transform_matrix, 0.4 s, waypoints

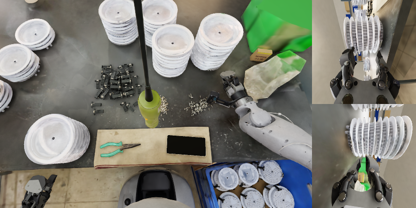R 593 -329 82, 95 28 -13, 13 3 99, 14. L 180 400 84, 96 -28 -9, -8 2 -100, 60. Camera 246 -2 693, 32 -1 -95, -3 -100 0
right matrix: -0.277 0.125 0.953 0.593 0.961 0.029 0.276 -0.329 0.006 0.992 -0.128 0.082; gripper: 0.014
left matrix: -0.278 -0.083 0.957 0.180 -0.961 0.021 -0.277 0.400 0.003 -0.996 -0.085 0.084; gripper: 0.060

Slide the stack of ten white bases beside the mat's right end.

right matrix: -0.279 0.125 0.952 0.645 0.960 0.030 0.278 -0.313 0.006 0.992 -0.129 0.070; gripper: 0.013
left matrix: -0.277 -0.082 0.957 0.180 -0.961 0.021 -0.277 0.400 0.002 -0.996 -0.085 0.084
